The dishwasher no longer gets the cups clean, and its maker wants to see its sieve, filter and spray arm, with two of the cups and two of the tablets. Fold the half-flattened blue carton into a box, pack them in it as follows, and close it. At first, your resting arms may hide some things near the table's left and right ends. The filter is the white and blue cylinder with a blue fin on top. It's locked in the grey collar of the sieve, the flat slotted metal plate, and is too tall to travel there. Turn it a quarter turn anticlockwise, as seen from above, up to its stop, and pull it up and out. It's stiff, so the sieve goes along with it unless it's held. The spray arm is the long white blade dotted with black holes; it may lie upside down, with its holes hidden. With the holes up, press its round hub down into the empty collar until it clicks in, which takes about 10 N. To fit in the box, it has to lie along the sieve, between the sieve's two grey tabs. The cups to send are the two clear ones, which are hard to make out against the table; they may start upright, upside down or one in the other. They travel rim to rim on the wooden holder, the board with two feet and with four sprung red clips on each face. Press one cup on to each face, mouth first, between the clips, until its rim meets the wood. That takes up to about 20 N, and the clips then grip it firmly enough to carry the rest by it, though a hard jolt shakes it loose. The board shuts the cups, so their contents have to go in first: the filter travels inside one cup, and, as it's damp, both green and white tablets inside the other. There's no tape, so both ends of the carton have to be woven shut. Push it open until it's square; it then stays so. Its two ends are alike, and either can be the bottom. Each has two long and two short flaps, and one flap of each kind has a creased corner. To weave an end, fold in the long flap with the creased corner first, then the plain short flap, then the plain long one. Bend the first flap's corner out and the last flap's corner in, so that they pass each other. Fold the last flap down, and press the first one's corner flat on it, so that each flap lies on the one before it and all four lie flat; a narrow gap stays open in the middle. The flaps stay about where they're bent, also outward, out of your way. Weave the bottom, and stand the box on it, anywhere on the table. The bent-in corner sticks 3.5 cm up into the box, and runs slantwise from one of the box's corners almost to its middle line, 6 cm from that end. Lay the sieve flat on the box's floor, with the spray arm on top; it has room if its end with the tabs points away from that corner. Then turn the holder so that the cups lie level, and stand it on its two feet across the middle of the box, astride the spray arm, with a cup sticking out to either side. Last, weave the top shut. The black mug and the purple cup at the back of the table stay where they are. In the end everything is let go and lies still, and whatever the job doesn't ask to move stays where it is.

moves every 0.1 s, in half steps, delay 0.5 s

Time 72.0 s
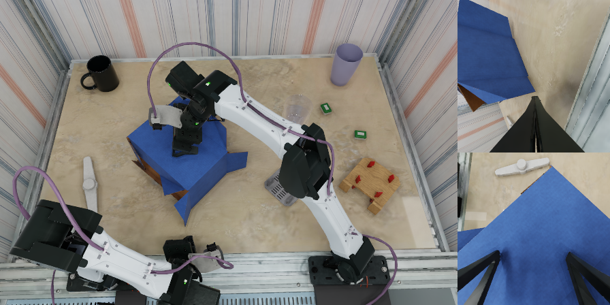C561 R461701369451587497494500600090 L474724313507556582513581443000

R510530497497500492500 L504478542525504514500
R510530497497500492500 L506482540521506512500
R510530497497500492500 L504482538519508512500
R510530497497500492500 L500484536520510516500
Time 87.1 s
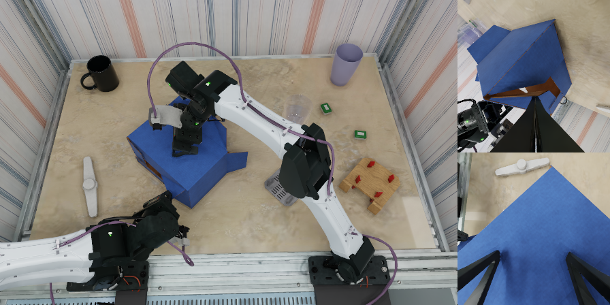C561 R461701369451587497494500600090 L461710338520546586422561485000

R510530497497500492500 L523498512503498490500
R510530497497500492500 L526496516503500490500
R510530497497500492500 L528492517503500490500
R510530497497500492500 L517496512501500494500
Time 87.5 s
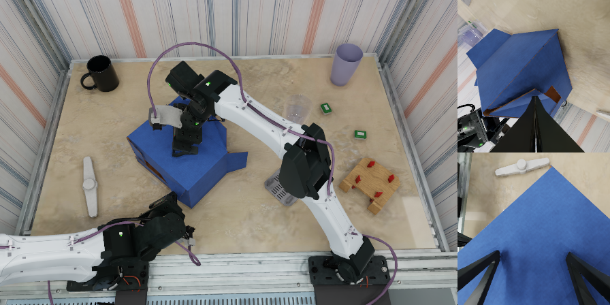C561 R461701369451587497494500600090 L464712338520545587423563485000

R510530497497500492500 L511496505500500498500
R510530497497500492500 L510490503
R510530497497500492500 L510490503
R510530497497500492500 L510490503
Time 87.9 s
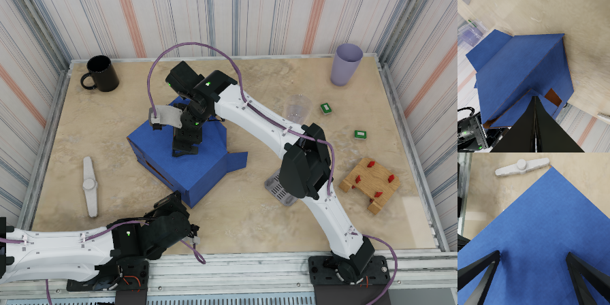C561 R461701369451587497494500600090 L466714340519545587424563484000

R510530497497500492500 L510488501
R510530497497500492500 L504488496500500498500
R510530497497500492500 L497488488500500502500
R510530497497500492500 L494484484
R510528497497500492500 L492480481
R510530497497500492500 L490478481
R510530497497500492500 L490474483504494500500
R510530497497500492500 L486474485504492500500
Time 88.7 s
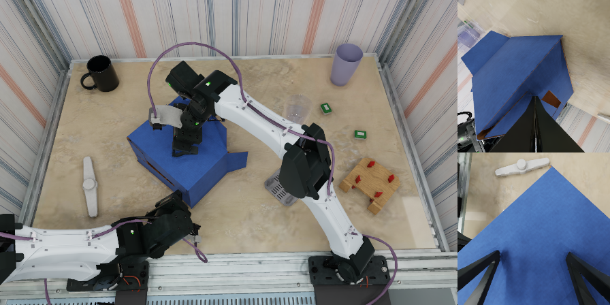C561 R461701369451587497494500600090 L466715341518546587422561484000

R508530497497500492500 L484472485504492500500
R510530497497500492500 L484472485506490499500
R510530497497500492500 L484472485506492499500
R510530497497500492500 L483472488506492501500
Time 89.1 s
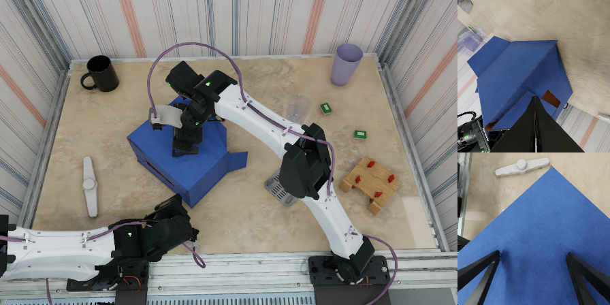C561 R461701369451587497494500600090 L466715337520547586421560486000

R510530497497500492500 L481472488506492501500
R510530497497500492500 L483472494506492499500
R510528497497500492500 L489470493506492495500
R510530497497500492500 L495468490505492491500
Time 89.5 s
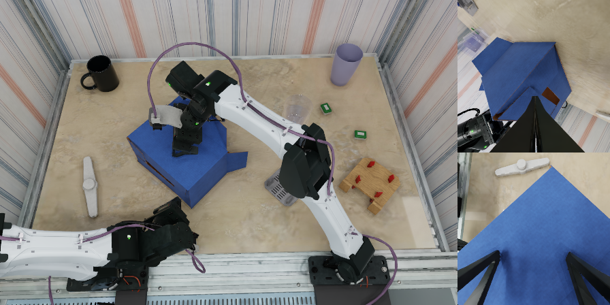C561 R461701369451587497494500600090 L466713334521547586422560486000

R510530497497500492500 L497470492505494491500
R510530497497500492500 L494474497506494495500
R510530497497500492500 L488480503506492499500
R510530497497500492500 L488480503506494499500
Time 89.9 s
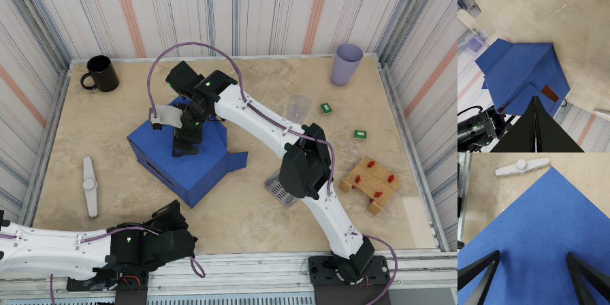C561 R461701369451587497494500600090 L465712332520547586421560485000

R510530497497500492500 L490478503506494499500
R510530497497500492500 L490478503506494499500
R510530497497500492500 L492480501506496499500
R510530497497500492500 L494488501
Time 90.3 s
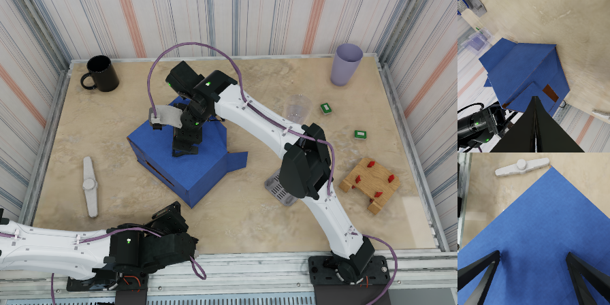C561 R461701369451587497494500600090 L466711331521547586424563484000

R510530497497500492500 L494496501
R510530497497500492500
R510530497497500492500
R510530497495500492500
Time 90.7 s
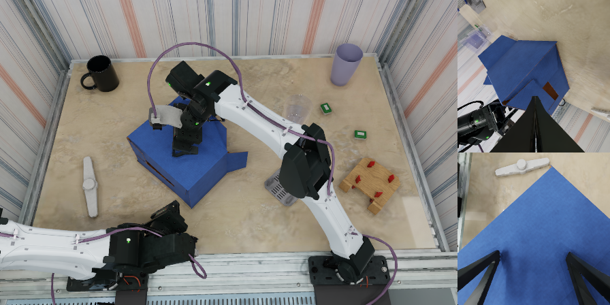C561 R461701369451587497494500600090 L465709331520546587424563484000

R510530497497500492500
R510530497497500492500
R510512495497498492500 L494502501487498493500
R509492493497498494500 L486504499476494484500
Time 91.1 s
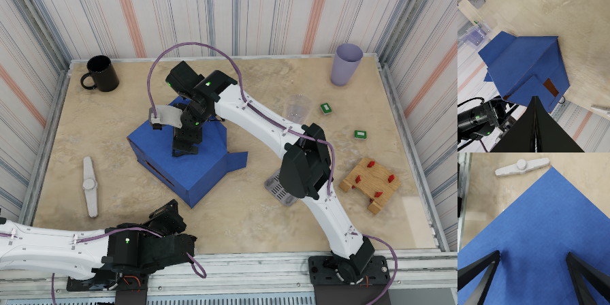C561 R461701369451587497494500600090 L464709331519545587424563484000

R509464491498498498500 L482500502467490475500
R509434491498500504500 L480502502461488470500
R507408493495504515500 L480504500459490468500
R502382500495508527500 L484504498458492466500
R504368504490514537500 L489504495458494466500
R513362505480520544500 L495502494458494464500
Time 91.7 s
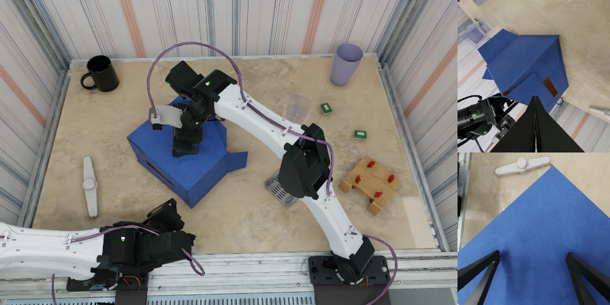C561 R462701369454589496493501600090 L463707332520548586430568478000

R510380503484518540500 L505508491465500473500
R516358498486518544500 L507506489467502473500
R519338488484520546500 L509502489467502469500
R513350485490514543500 L509498491475502472500
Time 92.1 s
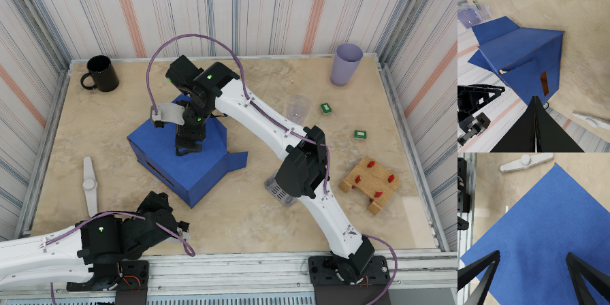C561 R465694367454589494496505600090 L457703335521556580447575461000

R509364487494510541500 L517496490480506476500
R515362488492514541500 L517496490477506474500
R525352489486518544500 L510490495473502467500
R525356491488518541500 L508486497477500468500
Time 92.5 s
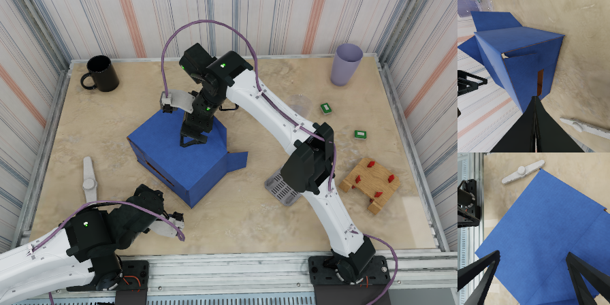C561 R470688370448585489507517598090 L454703336523564573459575447000

R531344491486520544500 L514484495477504466500
R533338487484522546500 L517484492474506462500
R521352484492516543500 L518486494479508470500
R513360485500510540500 L523490492484512476500
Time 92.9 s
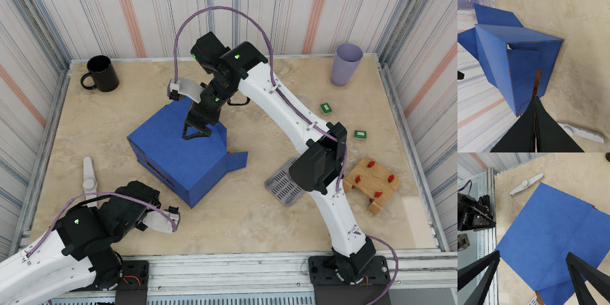C561 R473680369442580487515526595090 L452702337526568569470573439000

R513360489498510544500 L523490492481512474500
R520360498493516549500 L512486499475506466500
R527364513489522553500 L503480506472500461500
R526370524490522557500 L506478503472502457500
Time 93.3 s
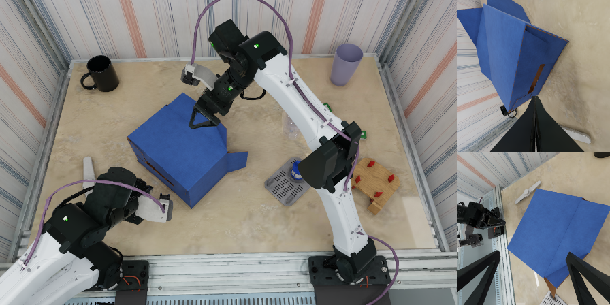C561 R479672371435575486525538589090 L448699338529570565487570430000

R511398533490518559500 L512478499471504455500
R500424540490514559500 L512476499471504455500
R492452543491512555500 L514476499474506456500
R489458547495508553500 L514478499476506458500
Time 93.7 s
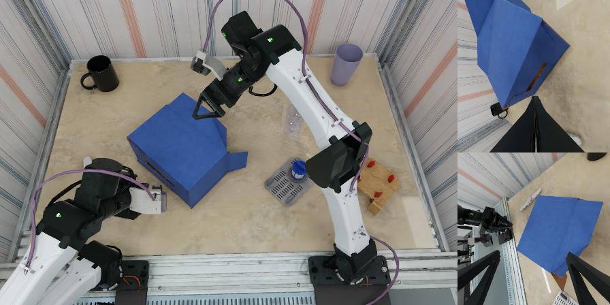C561 R484667372428568486532550581090 L446698340534572561501564423000

R488446541503506550500 L518482496480508462500
R488442541505504550500 L516480496482506462500
R490458541503504546500 L512478499482504462500
R492466541500502544500 L510478501484502461500
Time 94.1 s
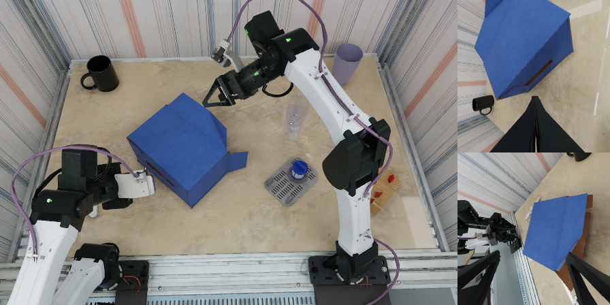C561 R487671379419557486536568564090 L441695342540574554519551416000

R493478547498502542500 L510478501484502461500
R491490551496502541500 L510478501484502459500
R493498549494502539500 L510476501484500461500
R494506545491502535500 L506474503484498459500
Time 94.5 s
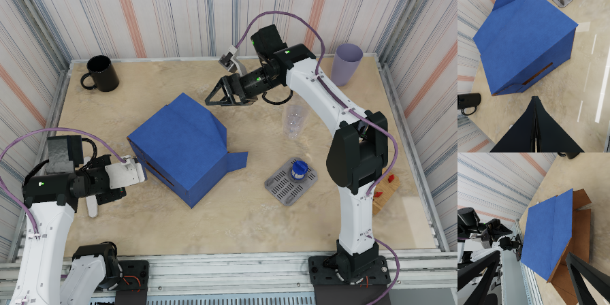C561 R487679384413547486534578552090 L439693343546574548530538413000

R496498543491504533500 L506474503484498459500
R496486539495502531500 L506474503486498461500
R493474529499500528500 L503474508488496461500
R490464521504498524500 L497474512488494463500
